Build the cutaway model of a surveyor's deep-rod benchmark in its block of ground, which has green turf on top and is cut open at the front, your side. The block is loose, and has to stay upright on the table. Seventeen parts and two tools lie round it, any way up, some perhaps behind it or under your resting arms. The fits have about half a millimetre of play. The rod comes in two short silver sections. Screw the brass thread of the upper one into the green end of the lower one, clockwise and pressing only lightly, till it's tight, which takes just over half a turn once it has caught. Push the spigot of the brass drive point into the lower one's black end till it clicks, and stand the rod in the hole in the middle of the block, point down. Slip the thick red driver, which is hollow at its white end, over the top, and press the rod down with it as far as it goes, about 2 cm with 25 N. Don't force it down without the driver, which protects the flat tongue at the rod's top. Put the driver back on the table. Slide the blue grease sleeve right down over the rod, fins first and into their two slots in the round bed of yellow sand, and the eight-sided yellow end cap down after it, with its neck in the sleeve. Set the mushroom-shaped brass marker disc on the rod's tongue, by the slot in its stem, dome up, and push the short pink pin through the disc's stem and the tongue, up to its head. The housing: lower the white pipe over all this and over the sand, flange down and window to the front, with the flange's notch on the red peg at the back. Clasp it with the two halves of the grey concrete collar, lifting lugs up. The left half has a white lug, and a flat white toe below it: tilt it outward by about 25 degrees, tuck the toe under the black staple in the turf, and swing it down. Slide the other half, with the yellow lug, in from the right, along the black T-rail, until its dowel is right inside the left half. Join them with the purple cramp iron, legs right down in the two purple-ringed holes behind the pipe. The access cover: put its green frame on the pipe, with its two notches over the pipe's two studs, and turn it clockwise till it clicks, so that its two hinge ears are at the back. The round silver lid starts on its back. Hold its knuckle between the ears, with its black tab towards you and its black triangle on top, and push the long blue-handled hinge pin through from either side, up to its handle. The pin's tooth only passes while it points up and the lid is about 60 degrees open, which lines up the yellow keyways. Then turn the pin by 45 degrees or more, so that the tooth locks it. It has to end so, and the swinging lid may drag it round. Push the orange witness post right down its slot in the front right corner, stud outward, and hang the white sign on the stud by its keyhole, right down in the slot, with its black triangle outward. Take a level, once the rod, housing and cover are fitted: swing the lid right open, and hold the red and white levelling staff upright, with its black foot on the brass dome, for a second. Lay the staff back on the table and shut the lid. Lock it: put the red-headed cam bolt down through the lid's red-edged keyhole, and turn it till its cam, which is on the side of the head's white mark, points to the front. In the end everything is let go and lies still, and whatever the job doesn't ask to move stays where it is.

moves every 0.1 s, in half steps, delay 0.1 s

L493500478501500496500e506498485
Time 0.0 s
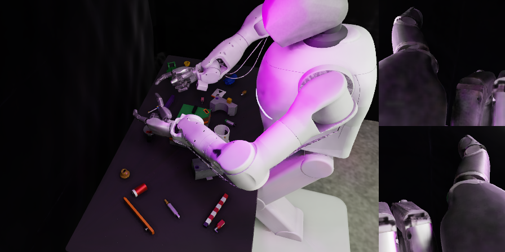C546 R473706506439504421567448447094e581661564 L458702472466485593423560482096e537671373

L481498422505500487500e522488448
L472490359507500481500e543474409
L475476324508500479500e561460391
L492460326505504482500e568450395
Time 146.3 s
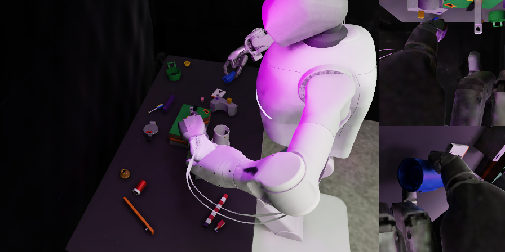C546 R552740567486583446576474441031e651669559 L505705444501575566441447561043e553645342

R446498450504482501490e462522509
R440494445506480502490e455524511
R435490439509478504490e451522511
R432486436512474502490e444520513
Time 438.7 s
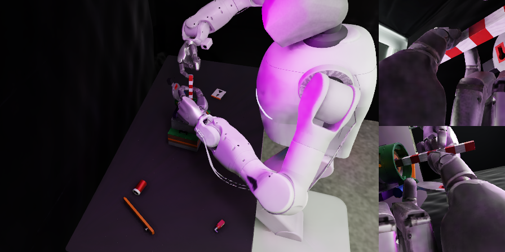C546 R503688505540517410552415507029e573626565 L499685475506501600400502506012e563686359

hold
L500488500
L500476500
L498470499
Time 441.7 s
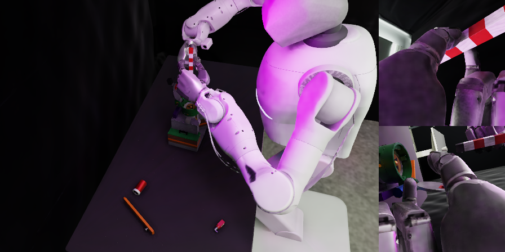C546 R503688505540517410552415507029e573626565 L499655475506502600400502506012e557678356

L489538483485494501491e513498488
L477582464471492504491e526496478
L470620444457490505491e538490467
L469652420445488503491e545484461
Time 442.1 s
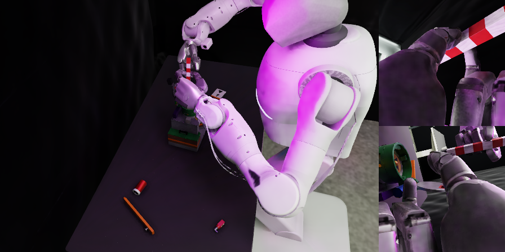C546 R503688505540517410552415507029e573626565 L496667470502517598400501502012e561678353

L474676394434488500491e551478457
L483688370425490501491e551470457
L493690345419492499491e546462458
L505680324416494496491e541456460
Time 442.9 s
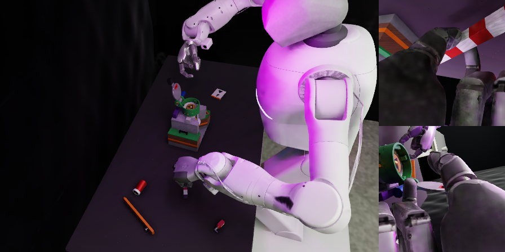C546 R503688505540517410552415507029e573626565 L494736406496597526400497494012e577663337

L515542388455502496491e506472490
L508520434475502499491e502484494
L503508475492500499491e501494498
L501502496
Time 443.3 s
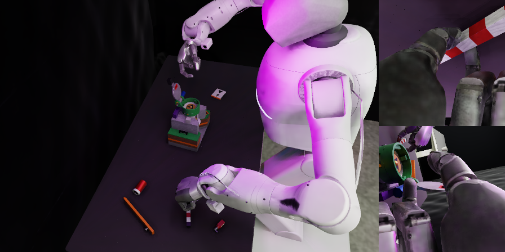C546 R503688505540517410552415507029e573626565 L497744386498600498400498496012e579658335

hold
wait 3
L501508498497500501491
L499516497
L500512500
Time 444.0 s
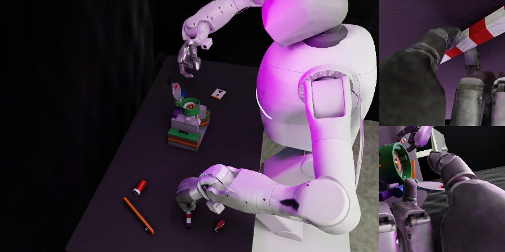C546 R503688505540517410552415507029e573626565 L497745386498600497400498496012e579659335

L499510502
L499510502
L499506502500500500514
L500502500500500500507
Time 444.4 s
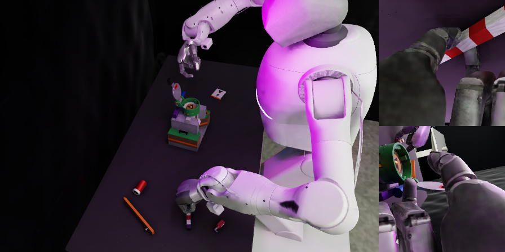C546 R503688505540517410552415507029e573626565 L497747386498600497400498496012e579661336

hold
hold
hold
hold
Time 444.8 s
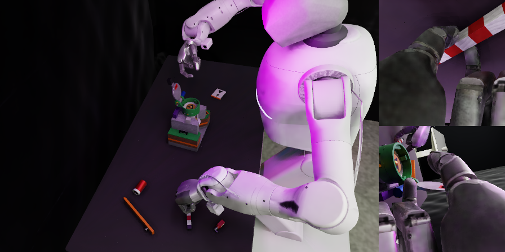C546 R503688505540517410552415507029e573626565 L497747386498600497400498496017e579661336

L500498500502502501512
L500496500502500501512
L500496500500500500506
L500496500
L501486498
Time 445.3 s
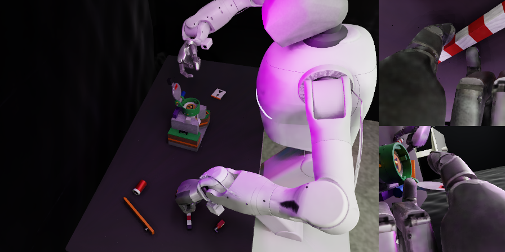C546 R503688505540517410552415507029e573626565 L497747386498600498400498496026e579660336

L505474498e503478493
L506472496e502472490
L506474496
L501482496
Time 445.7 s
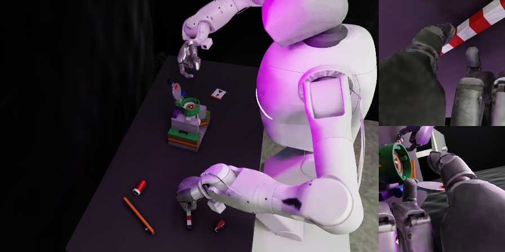C546 R503688505540517410552415507029e573626565 L498742386498600498400498496026e579656334

L501494498
hold
hold
hold
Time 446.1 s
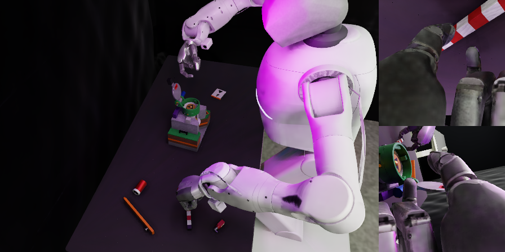C546 R503688505540517410552415507029e573626565 L498740385498600498400498496026e578653334

R500502496501500503500e502504501
R495510485503500508500e504512506
R491516473507504515500e511524511
R485516466510508525500e520532516
R473506468511510532500e525536518
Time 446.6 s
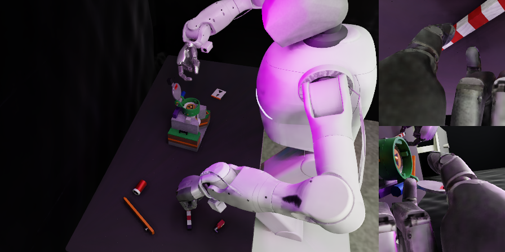C546 R502690501537524410560420503029e575630566 L498740385498600498400498496026e578653334

R463490473513516539500e527538519
R455474483511520545500e533538519
R449456498510522547500e534536517
R451444509511526545500e535530515
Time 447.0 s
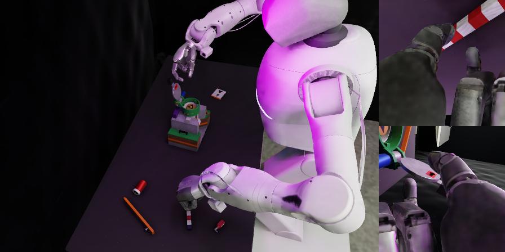C546 R493687496515541410581443487029e581637570 L498740385498600498400498496026e578653333

R459440517508524541500e531522514
R469448518505518532500e524516509
R482466513502512518500e515510506
R494488504500506506500e506504502
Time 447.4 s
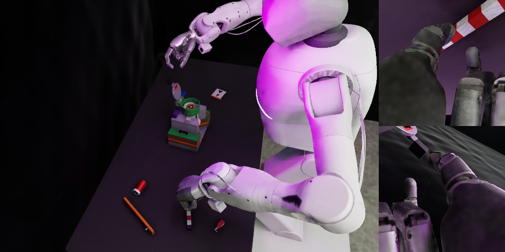C546 R485675499489546412590467472029e587642573 L498740385498600498400498496026e578653333

hold
hold
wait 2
R491512479e484508492
R477530438e454522474
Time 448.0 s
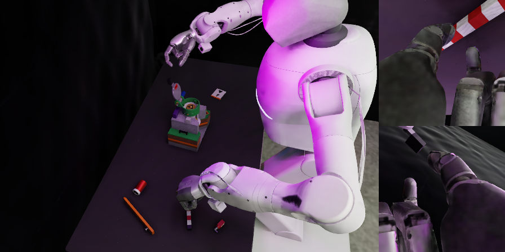C546 R484675498487546412590469470029e587643572 L498740385498600498400498496026e578653333

R477532425e449526470
R490516460e474514484
R497502492
hold
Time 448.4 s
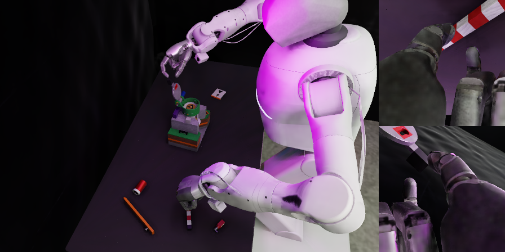C546 R481680488487546412590468470029e580646568 L498740385498600498400498496026e578653333

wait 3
R495506490
R493510480
R494510481
R494510481502498501500
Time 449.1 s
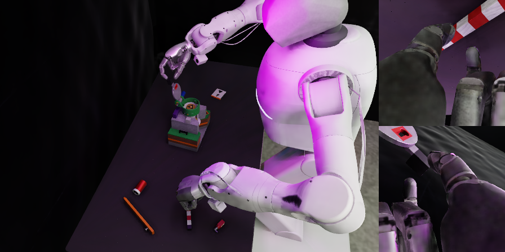C546 R480680486487546412590468470029e578647567 L498740385498600498400498496026e578653333

R491512477
R494508483
R498504495501500498492
R500500500500500500492
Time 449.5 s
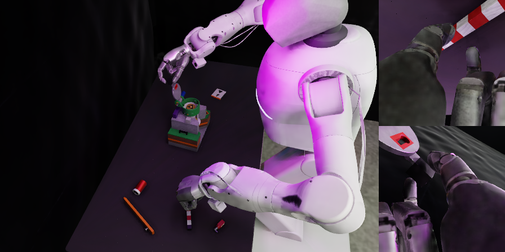C546 R479682483488547412590469471028e576648565 L498740385498600498400498496026e578653333

hold
hold
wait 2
R510498497503500508500
R519496494506500517500
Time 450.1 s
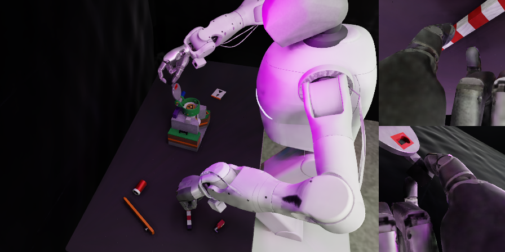C546 R479682482487547413591470471023e576648566 L498740385498600498400498496026e578653333

R524494494508500524500
R524494492508500524500
R522496493506500519500
R522500493507500522500
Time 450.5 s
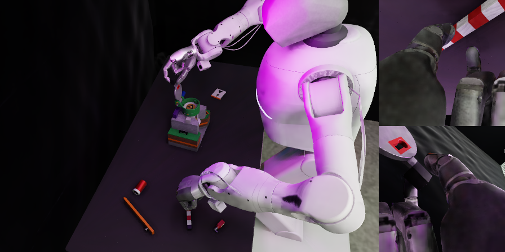C546 R484681481479549415594487469023e580648568 L498740385498600498400498496026e578653333

R524500492508500524500
R522500493507500520500
R522502493507500520500
R524504492508500524500
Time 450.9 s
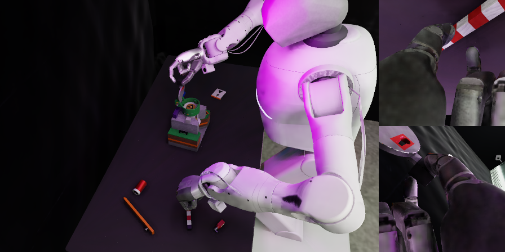C546 R488681479471549418595505469023e582648569 L498740385498600498400498496026e578653333

R522504493507500522500
R522506493507500520500
R524508492508500524500
R522508493506500519500
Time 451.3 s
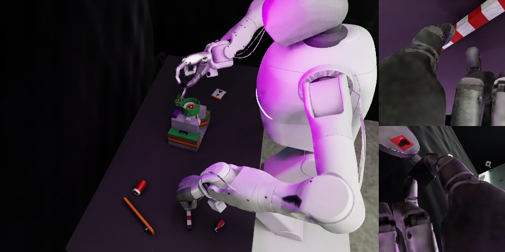C546 R493682478462548421593523470023e584650570 L498740385498600498400498496026e578653333

R522510493506500519500
R522512493507500522500
R522514493507500520500
R520514493507500520500
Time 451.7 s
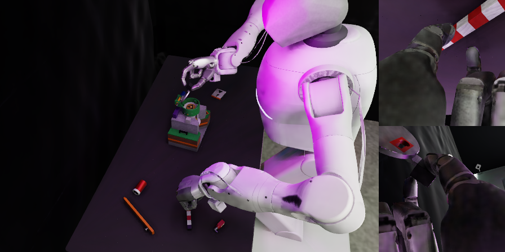C546 R498684476455545423587539472023e586652570 L498740385498600498400498496026e578653333

R520518493507500520500
R520520493506500519500e515534495
R515514495503500514500e519536496
R512516496504502512500
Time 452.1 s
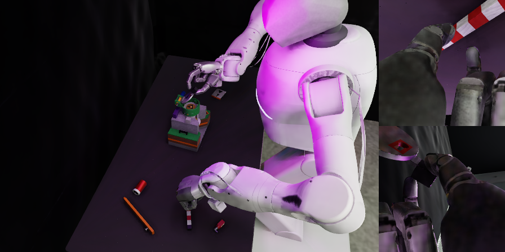C546 R502688475448542425580554474023e587657569 L498740385498600498400498496026e578653333

R514518497506502517500
R517522494507500520500
R510516495503500514500e520536493
R510518497503500514500e525544490
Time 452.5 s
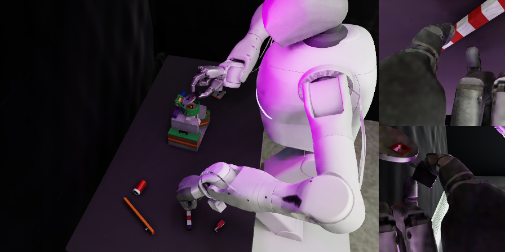C546 R505691474443538427573564476023e588661568 L498740385498600498400498496026e578653333

R512526496506500517500
R510526495506500519500
R508522497506500517500
R508522497506500517500e525542484
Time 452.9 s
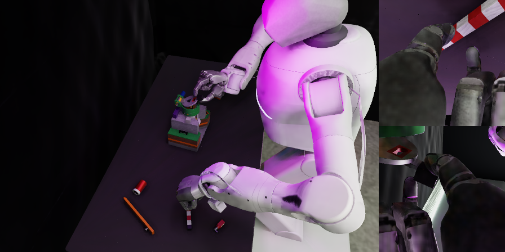C546 R507696473438533429564574480023e591668565 L498740385498600498400498496026e578653333

R505520498504500517500e531548480
R507524498505500515500
R503520499505500515500
R501520498504500512500
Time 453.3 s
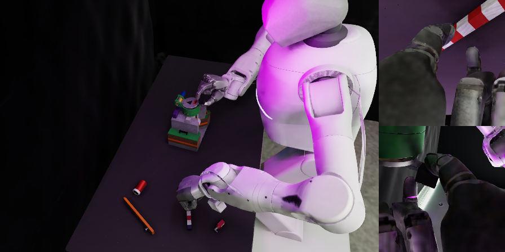C546 R508700473434528430554583483023e596676562 L498740385498600498400498496026e578653333

R503518499503500514500
R503518499503500514500e545554461
R501512498502502507508
R500504500500502500508
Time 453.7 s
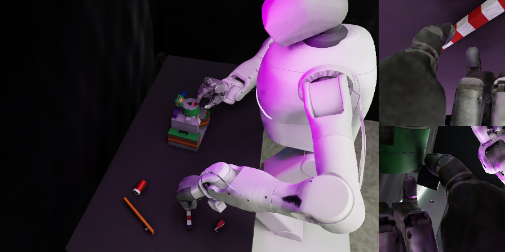C546 R509704473432524431545588485024e602685556 L498740385498600498400498496026e578653333

hold
hold
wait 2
R505498504
R509496510
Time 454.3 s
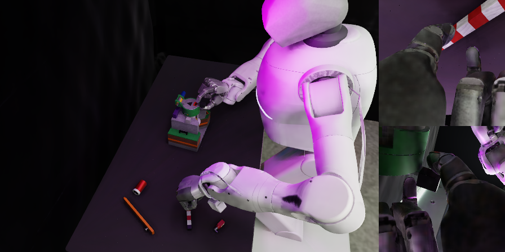C546 R509704473432524431545588485027e604686555 L498740385498600498400498496026e578653333

R510496512
R511496511e530512494
R509496510e537518488
R510498508
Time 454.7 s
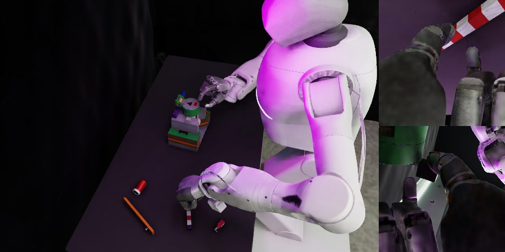C546 R511703475432524431545588485027e607686556 L498740385498600498400498496026e578653333

R508498507
R506498507
R506498507e527514485
R506498507e531520480
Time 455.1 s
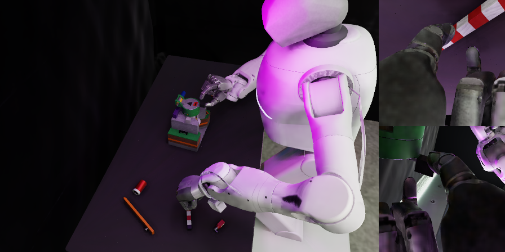C546 R512703477432524431546588485027e610687556 L498740385498600498400498496026e578653333

R505500504
R505498504
R505498504
R504498506e524514481
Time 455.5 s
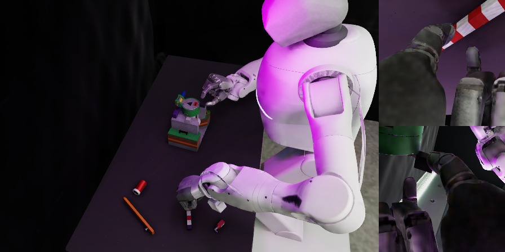C546 R513702478432524431546588485027e615689553 L498740385498600498400498496026e578653333

R504498506e530518477
R507498503
R505498504
R504500506
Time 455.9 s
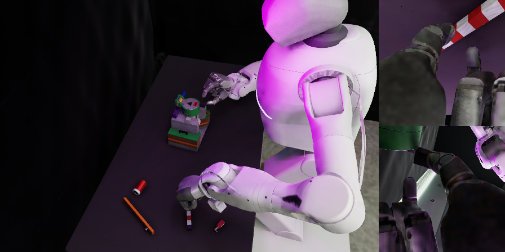C546 R515702479432524431546588485027e619691551 L498740385498600498400498496026e578653333

R504498506e522512483
R505498504e524516477
hold
hold
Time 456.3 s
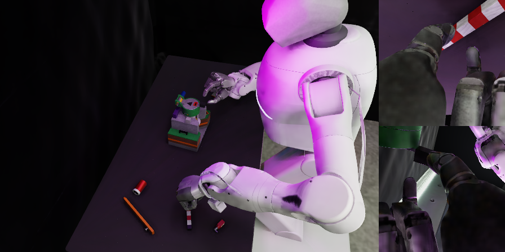C546 R515702480431524431546588485027e622692549 L498740385498600498400498496026e578653334

hold
hold
L499500502e498500499
L499500508501506503500e496496500
L499500515501512503500e491492501
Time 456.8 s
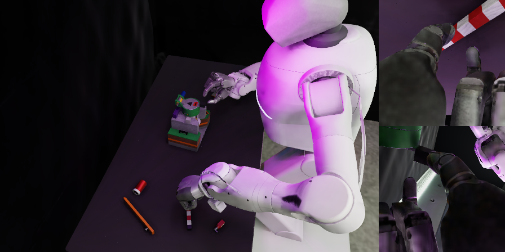C546 R515702480431524431546588485027e622692549 L498740386498600498400498497026e578653334

L497500518501518503500e487490501
L497498520502522505500e485486501
L500498517502526505500e483480500
L504498512502528505500e483476500
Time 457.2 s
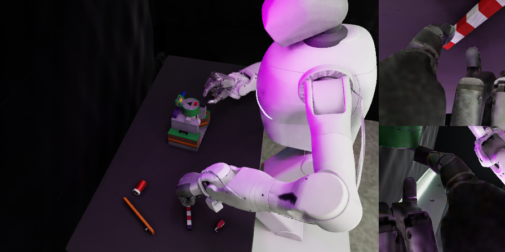C546 R515702480432524431546588485027e622692549 L498740390495600501401495514026e575650334

L507498505500530504500e485472499
L511498494499532504500e488470498
L515496482497532503500e493468497
L523498473497532501500e497466497
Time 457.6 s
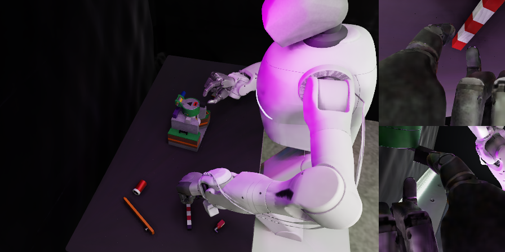C546 R515702480432524431546588485027e622692549 L500740390492600502406492534026e572644333

L529498464496532500500e503466497
L534500455494530500500e510468495
L539498448494528498500e517472496
L542496445497524497500e522474493
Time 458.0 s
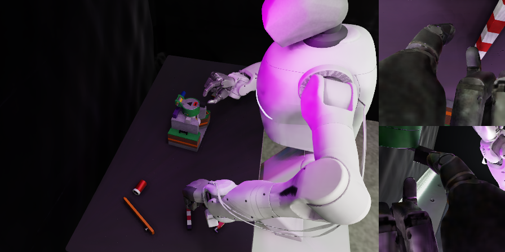C546 R515702480432524431546588485027e622692549 L509740381494600500418495558026e574637332

L544498446497522497500e526478495
L545500449497520497500e526484495
L545500455497516497500e525486497
L540500462500514496500e523490496
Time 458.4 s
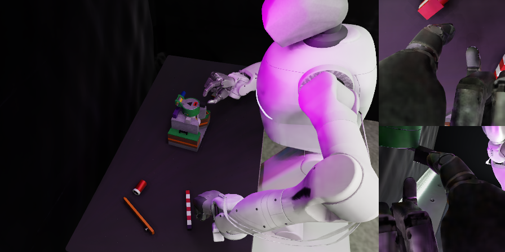C546 R515702480432524431546588485027e622692549 L517740371496600500427498568026e578633331

L536502469500510496500e519494496
L526502478499506497500e513494499
L515500489e509496499
L506500496e504500500
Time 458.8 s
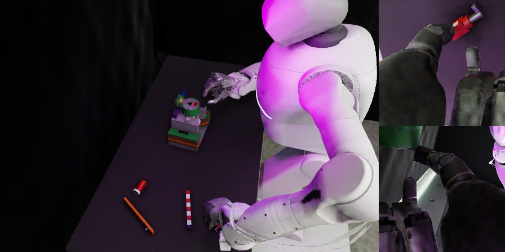C546 R515702480432524431546588485027e622692549 L524740366499600499431500573026e581631331

hold
hold
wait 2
L503510503
L504520506
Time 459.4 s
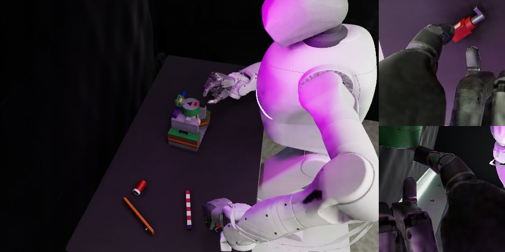C546 R515702480432524431546588485027e622692549 L524741366499600499431500573026e582631331

L502520507
L500518506
L500518504
L500516504
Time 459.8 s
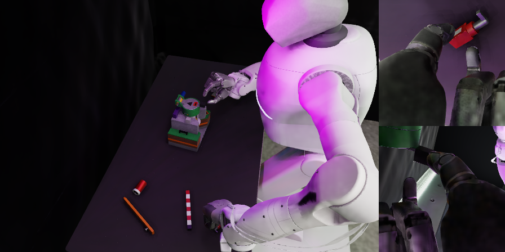C546 R515702480432524431546588485027e622692549 L525745367499600499431500573026e580633331

L501510503
L500506500502500501490
L500508500502500501490
L499508502501500498494
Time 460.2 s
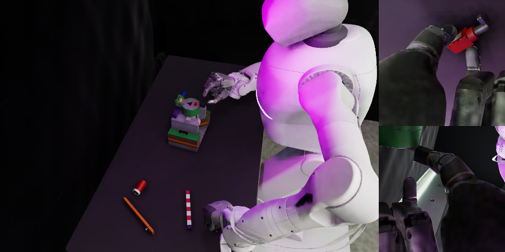C546 R515702480432524431546588485027e622692549 L525747367499600500432499573018e579635331

L499504502
L500502500500500500484
L500502500500500500485
L500500500500500500491
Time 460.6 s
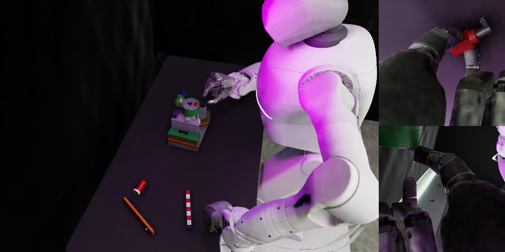C546 R515702480432524431546588485027e622692549 L525747367499600500432500573012e578635331

L500500500500500500491
L500500500500500500491
L500488500
L500476500
L498472499
L498472499
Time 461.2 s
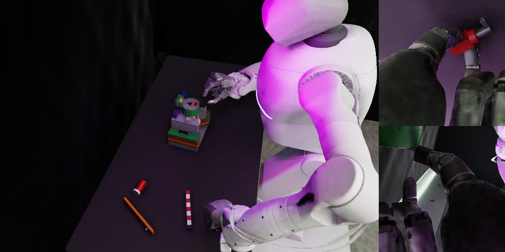C546 R515702480432524431546588485027e622692549 L525744367499600500432500573012e579634331

L501482498
L501494498
hold
hold
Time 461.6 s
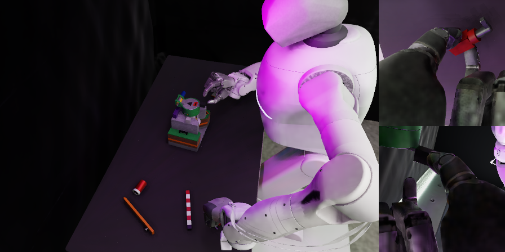C546 R515702480432524431546588485027e622692549 L525742367499600500432500573012e581632331

hold
L484500515501494503491e496506500
L446500552503482503491e480524503
L409498592507472505491e459542506
L394492616506466507491e446552514
L401486619505468504491e442550518
